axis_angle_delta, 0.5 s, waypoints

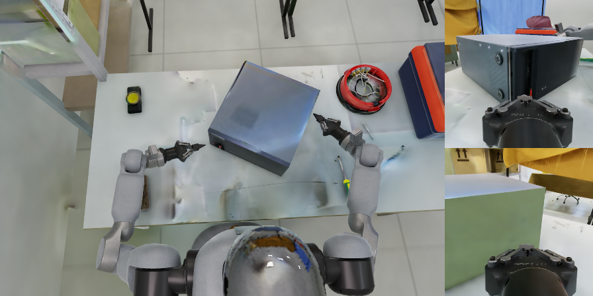R 585 -368 58, 80 47 -36, 51 -86 0, 0. L 463 132 70, 30 -91 -28, -95 -31 1, 0. Camera 65 59 1228, 31 -1 -95, -5 -100 -1

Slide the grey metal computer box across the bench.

right position: 0.4 0.0 -0.8; rotation: -0.74 0.46 0.50 0.3
left position: 6.1 1.2 -1.5; rotation: -0.56 -0.02 0.83 2.0
